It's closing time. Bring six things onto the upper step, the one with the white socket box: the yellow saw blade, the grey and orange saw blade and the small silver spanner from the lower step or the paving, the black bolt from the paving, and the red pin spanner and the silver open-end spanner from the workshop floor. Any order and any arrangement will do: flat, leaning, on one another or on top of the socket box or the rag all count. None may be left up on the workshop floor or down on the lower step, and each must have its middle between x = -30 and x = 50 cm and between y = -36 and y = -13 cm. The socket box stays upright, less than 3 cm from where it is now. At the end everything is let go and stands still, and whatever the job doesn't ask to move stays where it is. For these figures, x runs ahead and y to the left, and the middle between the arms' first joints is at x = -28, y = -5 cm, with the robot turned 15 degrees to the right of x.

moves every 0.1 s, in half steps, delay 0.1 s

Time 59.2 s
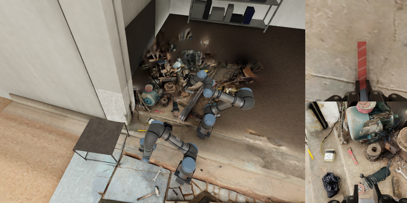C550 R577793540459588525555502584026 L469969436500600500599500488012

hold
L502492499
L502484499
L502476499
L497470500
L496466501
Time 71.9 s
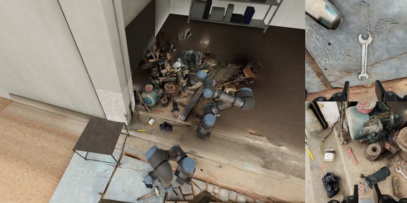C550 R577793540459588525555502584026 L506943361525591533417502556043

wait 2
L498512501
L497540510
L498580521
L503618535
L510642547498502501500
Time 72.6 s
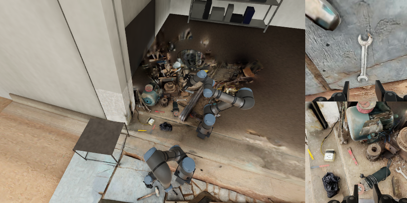C550 R577793540459588525555502584026 L506948362525591533417502556043

L519644553
L523622548
L519586536
L514552522
L507528512
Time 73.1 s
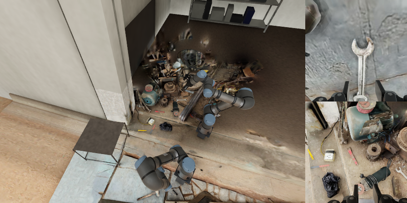C550 R577793540459588525555502584026 L508965368525591532418502557043

L505514506
L502508503
L501504502
hold
hold
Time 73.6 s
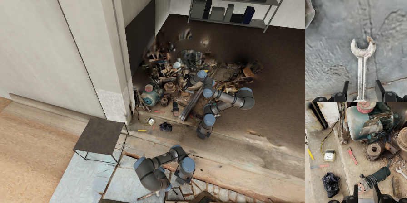C550 R577793540459588525555502584026 L509968369525591532418502557043

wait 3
L504502505
L506506508
L506508508
L508510507
L506508505
L504508502
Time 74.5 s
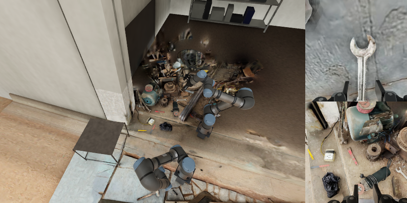C550 R577793540459588525555502584026 L509969370525591532418502557043

L501506502
L501506502
L500504500
hold
L500502500500500500460
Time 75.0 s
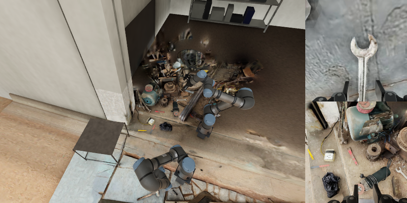C550 R577793540459588525555502584026 L510970370525591532418502557043

L500502500500500500460
L500502500500500500460
hold
L500500500500502500467
L500500500500502500467
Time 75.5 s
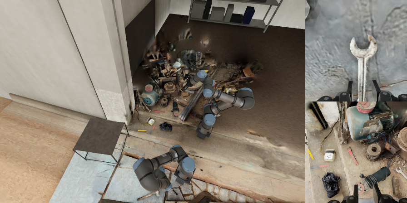C550 R577793540459588525555502584026 L510970370525591532418502557033

L500500500500502500467
hold
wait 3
L500492500
L500484500
L500476500
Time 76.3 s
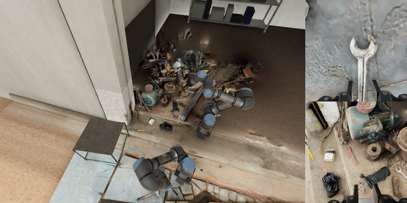C550 R577793540459588525555502584026 L510970370525591532418502557033

L500470500
L500468500
L500466500
L500474500
L503480500
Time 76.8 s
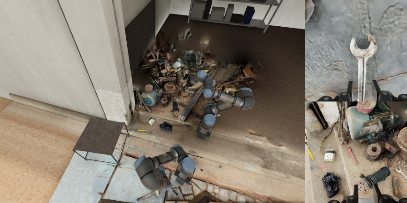C550 R577793540459588525555502584026 L509966370525591532418502558033

L503488500
L503492500
L500496500
hold
hold
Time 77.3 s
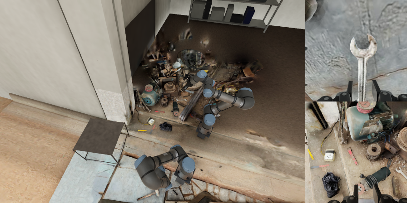C550 R577793540459588525555502584026 L510964370525591532418502558033

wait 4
L500500503
L497496512500504500490
L490492527500512500490
L483484547500520500490
L477476569500528500490
L472468593500536500490
L472458617500544500490
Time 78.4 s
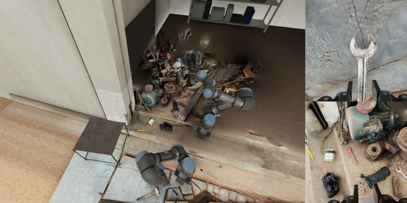C550 R577793540459588525555502584026 L508962377528591530424502565033

L479448643500550500490
L489438667500556500490
L505426688500562500490
L525416705500566500490
L550406719500568500490
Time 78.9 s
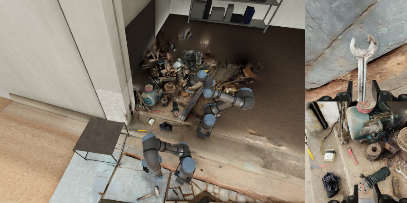C550 R577793540459588525555502584026 L506953400535591520445503583033

L576396727500570500490
L568418676500554500490
L591412674501554502490
L614406672501556502490
L643394677501560502490
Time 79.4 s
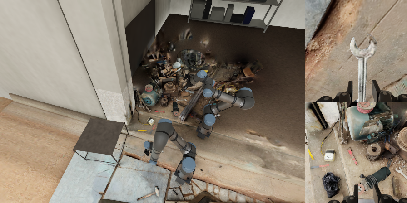C550 R577793540459588525555502584026 L516940429540591508474503597033

L621414640500548500490
L639408634500548500490
L653406623500548500490
L671400617500550500490
L680398606500548500490
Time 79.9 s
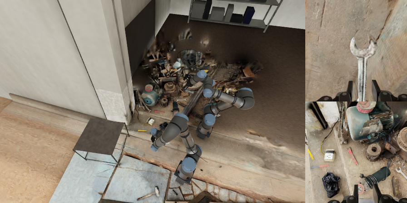C550 R577793540459588525555502584026 L537925451541591497501503600033

L677402588500546500490
L661412567502540499490
L636428549502532499490
L601446532502524499490
L564466520500516500490
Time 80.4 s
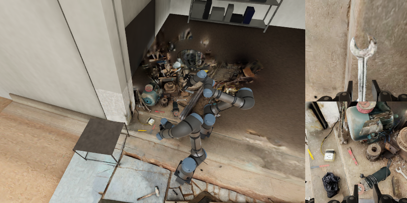C550 R577793540459588525555502584026 L561912462539591489522502598033

L538480511500508500490
L519488506
L508494504
L504496505
L501498504
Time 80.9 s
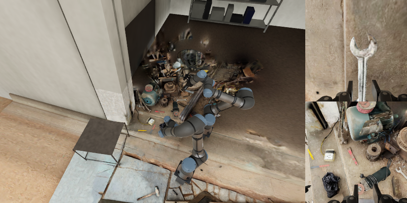C550 R577793540459588525555502584026 L566910463539591487525503597033

hold
hold
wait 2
L499512498
L500522497
L499534498
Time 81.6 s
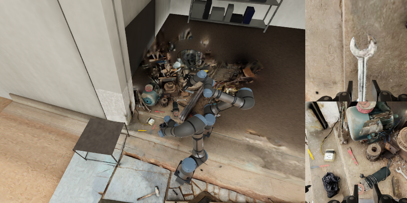C550 R577793540459588525555502584026 L566910464539591488525502597033

L500540497
L500544497
L500546497
L500546497
L500548497
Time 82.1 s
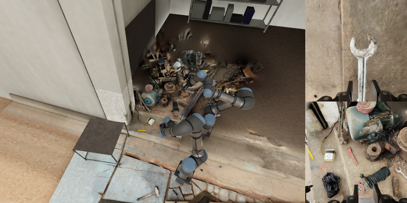C550 R577793540459588525555502584026 L566915464539591488525502597033

L502548496
L502548496
L502548496
L500546497
L500536497
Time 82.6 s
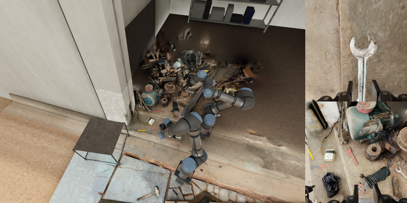C550 R577793540459588525555502584026 L566923464539591488525502597033

L500534497
L500534497
L500530497
L500530497
L500530497
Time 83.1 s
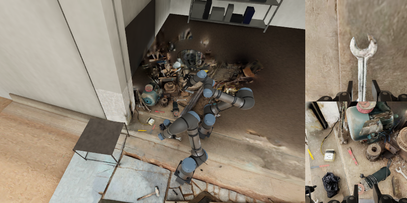C550 R577793540459588525555502584026 L566927464539591488525502597033

L500528497
L500524497
L500520497
L500518497
L500514497500500500514
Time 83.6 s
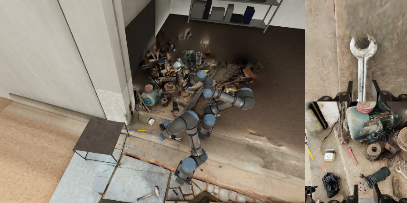C550 R577793540459588525555502584026 L566931464539591488525502597033

L500512497500500500512
L500508497500500500512
L500504497500500500512
L500500497500500500511
L500498497
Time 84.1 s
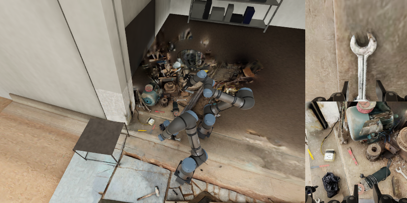C550 R577793540459588525555502584026 L566932464539591488525502597045

L500490497
L500482497
L500470497500500500484
L499464498500500500484
L500470500500500500484
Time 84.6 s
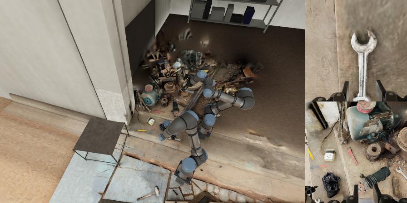C550 R577793540459588525555502584026 L566930464539591488525502597045

L500478500
L500488500
L500492500
L500496500
hold
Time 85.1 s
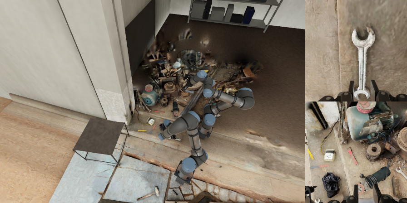C550 R577793540459588525555502584026 L566927464539591488525502597029

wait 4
L502502496498498497500
L506500488496490491500
L516498478490478480500
L527494465485464469500
L541486455477446455500
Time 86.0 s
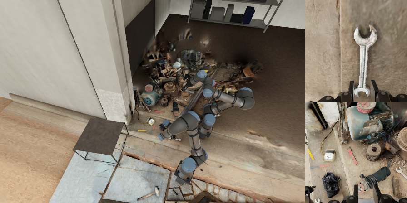C550 R577793540459588525555502584026 L567926463544589488520503598029

L549472452472430441500
L554456455466414431500
L553436468459398418500
L545414487454384407500
L526392508451370397500
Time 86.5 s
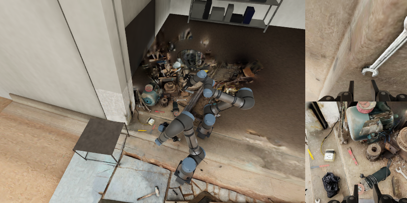C550 R577793540459588525555502584026 L575920456574567500482519596029

L497376532447360388500
L455364553444352380500
L408362568443348373500
L356368571443344366500
L308384563447342360500
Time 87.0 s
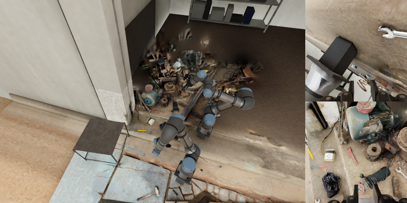C550 R577793540459588525555502584026 L571901462583523551448566554029

L266406543449342356500
L236436513454344353500
L290462498467382388500
L283488469472386389500
L286512442475390389500
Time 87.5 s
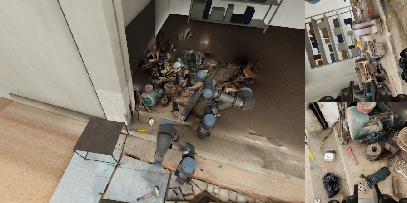C550 R577793540459588525555502584026 L537888467530499595487599505029

L281532413478384382500
L288552388481382377500
L311566369484386380500
L342576360490396388500
L376576363492408402500
